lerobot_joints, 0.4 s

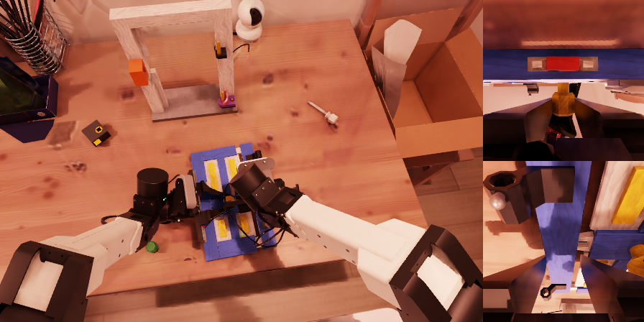R joints 37 113 68 -21 16 29, 382 -81 23, 48 3 -88, -5 100 0, 38. L joints -23 123 59 25 58 35, 360 -8 42, 5 -94 -34, 100 5 1, 26. Camera 152 -4 752, 40 -7 -91, -16 -99 0
{"right_j1.pos": 36.6, "right_j2.pos": 112.6, "right_j3.pos": 68.3, "right_j4.pos": -20.5, "right_j5.pos": 16.1, "right_j6.pos": 29.3, "right_grip.pos": 43, "left_j1.pos": -22.7, "left_j2.pos": 122.7, "left_j3.pos": 59.4, "left_j4.pos": 25.3, "left_j5.pos": 58.1, "left_j6.pos": 35.5, "left_grip.pos": 29}

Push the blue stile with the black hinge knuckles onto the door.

{"right_j1.pos": 33.7, "right_j2.pos": 108.5, "right_j3.pos": 65.5, "right_j4.pos": -20.3, "right_j5.pos": 15.2, "right_j6.pos": 26.7, "right_grip.pos": 0, "left_j1.pos": -22.7, "left_j2.pos": 123.4, "left_j3.pos": 58.9, "left_j4.pos": 23.6, "left_j5.pos": 55.5, "left_j6.pos": 35.4, "left_grip.pos": 0}
